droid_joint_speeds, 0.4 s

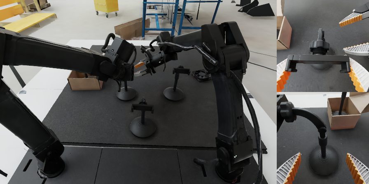R joints 25 124 96 -33 -54 -53, 423 19 165, 1 86 -51, 100 -2 -2, 71. L joints -41 84 53 -13 -33 -26, 350 84 196, 81 -2 -58, -3 -100 0, 73. Camera -207 -4 561, 76 2 -65, 2 -100 0

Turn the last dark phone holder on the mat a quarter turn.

[0.14, 0.68, 1.01, -0.84, -0.14, -0.62, 0.38, 0.00, 0.00, 0.00, 0.00, 0.00, 0.00, 0.36]
